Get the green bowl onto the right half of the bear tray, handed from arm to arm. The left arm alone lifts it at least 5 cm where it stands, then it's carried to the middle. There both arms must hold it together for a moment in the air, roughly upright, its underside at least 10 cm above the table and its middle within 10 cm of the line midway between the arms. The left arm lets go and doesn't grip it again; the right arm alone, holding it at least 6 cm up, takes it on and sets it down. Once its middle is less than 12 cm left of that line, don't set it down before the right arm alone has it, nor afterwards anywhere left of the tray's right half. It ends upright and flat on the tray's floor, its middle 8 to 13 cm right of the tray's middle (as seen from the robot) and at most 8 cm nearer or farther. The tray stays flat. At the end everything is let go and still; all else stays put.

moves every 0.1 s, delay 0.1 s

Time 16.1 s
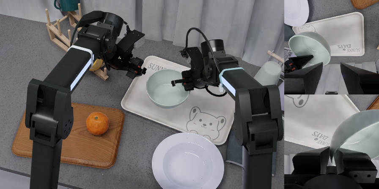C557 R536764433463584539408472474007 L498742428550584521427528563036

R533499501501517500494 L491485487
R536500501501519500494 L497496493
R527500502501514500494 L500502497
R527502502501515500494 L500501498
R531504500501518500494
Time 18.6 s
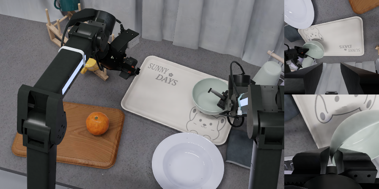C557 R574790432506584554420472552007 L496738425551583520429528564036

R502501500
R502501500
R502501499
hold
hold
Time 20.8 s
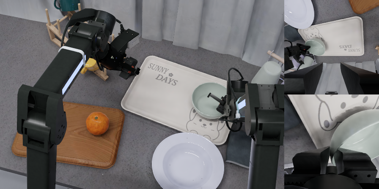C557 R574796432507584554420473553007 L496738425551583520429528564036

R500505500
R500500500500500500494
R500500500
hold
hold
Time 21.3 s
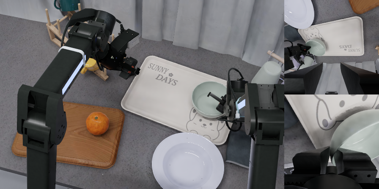C557 R574796433507583555420472553007 L496738425551583520429528564036

hold
R500500499500500500528
R500501499500500500528
R500500500500500500521
R500500499500500500505
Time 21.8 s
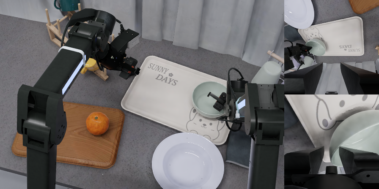C557 R574796433507583555420472553033 L496738425551583520429528564036

hold
hold
hold
R500490494
R500481488
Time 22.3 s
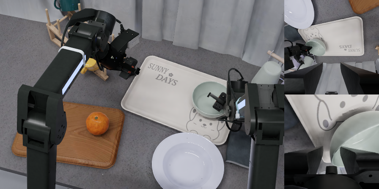C557 R574796432507583555420472553034 L496738425551583520429528564036

R504468482
R508462478
R513459476
R515460477
R517462478
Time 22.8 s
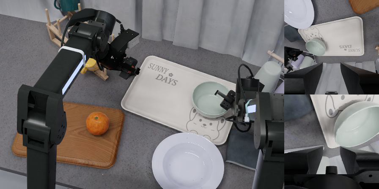C557 R578779424508582556421471554034 L496738425551583520429528564036

R518462478
R510478485
R502493493
R498503497
R497501499
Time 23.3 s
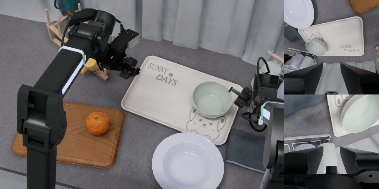C557 R585767418509583556421472554034 L496738425551583520429528564036

R498501500
R498501500
hold
hold
hold
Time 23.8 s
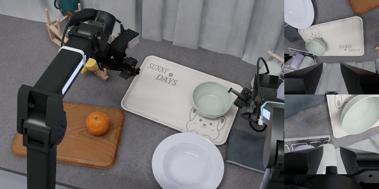C557 R584767417508583555420472554034 L496738425551583520429528564036

hold
hold
hold
hold
hold
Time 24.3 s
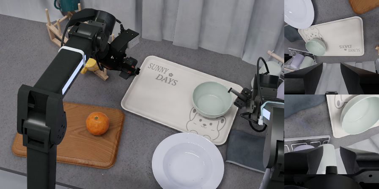C557 R584767417508583555420472553034 L496738425551583520429528564036

hold
hold
hold
hold
hold
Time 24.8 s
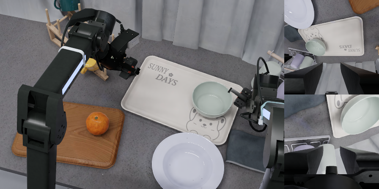C557 R584767417508583555420472553034 L496738425551583520429528564036

done
